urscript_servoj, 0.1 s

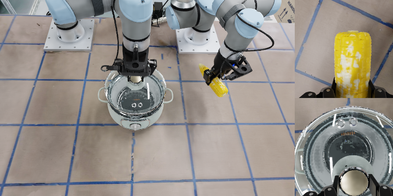R joints 117 -77 89 -103 -90 28, 461 2 232, -1 0 -100, -2 -100 0, 48. L joints -76 -82 -126 -62 90 -11, 409 332 145, 0 0 -100, 41 -91 0, 45. Camera 867 0 804, -49 6 -87, 3 100 6
servoj([2.0416, -1.3475, 1.5609, -1.7929, -1.5787, 0.4915]) # right
rq_move(116) # right
servoj([-1.3235, -1.4240, -2.1944, -1.0805, 1.5666, -0.1834]) # left
rq_move(124) # left

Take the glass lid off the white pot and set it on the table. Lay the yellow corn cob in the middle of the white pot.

servoj([2.0417, -1.3521, 1.5598, -1.7922, -1.5788, 0.4914]) # right
rq_move(233) # right
servoj([-1.3234, -1.4175, -2.1872, -1.0959, 1.5679, -0.1830]) # left
rq_move(241) # left
